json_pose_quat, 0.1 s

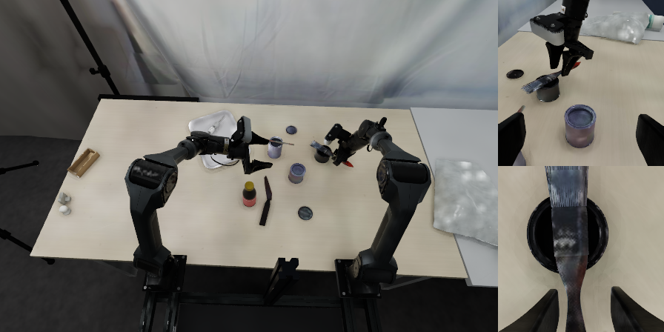R 445 -292 57, 21 17 -96, 81 -58 8, 38. L 352 -7 186, 11 -96 -27, -99 -12 1, 87. Camera -148 30 931, 52 2 -86, 4 -100 0
{"right": {"position": [0.445, -0.292, 0.057], "rotation": [0.027, -0.879, -0.456, -0.135], "gripper": 0.038}, "left": {"position": [0.352, -0.007, 0.186], "rotation": [0.403, 0.599, -0.527, 0.448], "gripper": 0.087}}

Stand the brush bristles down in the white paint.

{"right": {"position": [0.442, -0.287, 0.049], "rotation": [0.037, -0.877, -0.461, -0.130]}, "left": {"rotation": [0.404, 0.599, -0.527, 0.448], "gripper": 0.088}}
